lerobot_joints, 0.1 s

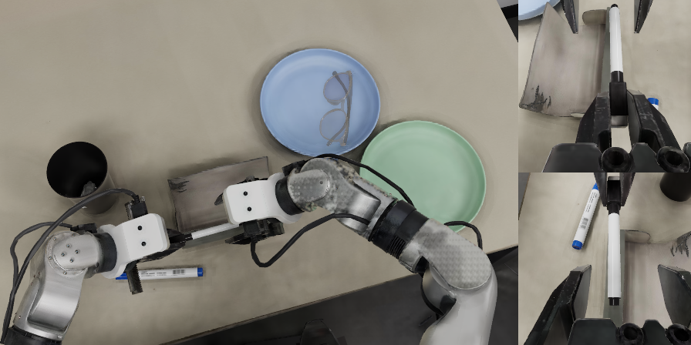R joints -67 -42 71 17 43 8 50, 318 10 82, 2 76 -65, 98 11 16, 49. L joints -32 53 -28 -2 -22 22 -62, 302 84 84, 18 -74 -65, -98 -12 -13, 11. Camera 68 7 942, 34 -6 -94, -16 -99 0
{"right_j1.pos": -66.9, "right_j2.pos": -42.1, "right_j3.pos": 70.9, "right_j4.pos": 17.3, "right_j5.pos": 42.6, "right_j6.pos": 7.5, "right_j7.pos": 49.7, "right_grip.pos": 57, "left_j1.pos": -32.1, "left_j2.pos": 53.2, "left_j3.pos": -27.6, "left_j4.pos": -2.1, "left_j5.pos": -22.3, "left_j6.pos": 22.5, "left_j7.pos": -62.3, "left_grip.pos": 13}

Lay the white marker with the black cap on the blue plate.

{"right_j1.pos": -66.8, "right_j2.pos": -42.3, "right_j3.pos": 71.0, "right_j4.pos": 16.8, "right_j5.pos": 42.6, "right_j6.pos": 8.1, "right_j7.pos": 49.5, "right_grip.pos": 56, "left_j1.pos": -32.3, "left_j2.pos": 53.2, "left_j3.pos": -26.8, "left_j4.pos": -2.4, "left_j5.pos": -22.3, "left_j6.pos": 21.8, "left_j7.pos": -61.9, "left_grip.pos": 0}
